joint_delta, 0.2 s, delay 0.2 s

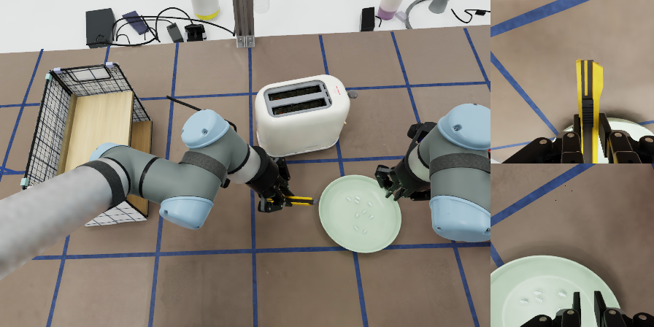R joints 76 -91 131 -133 -90 14, 422 -334 73, 0 1 -100, -47 -88 -1, 16. L joints -114 -110 -113 -45 58 -95, 415 -85 85, -16 -48 -87, 95 -32 0, 20. Camera 173 -23 799, 43 4 -90, -2 -100 -6

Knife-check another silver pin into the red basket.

R610502560440496609501 L500500500500500500480
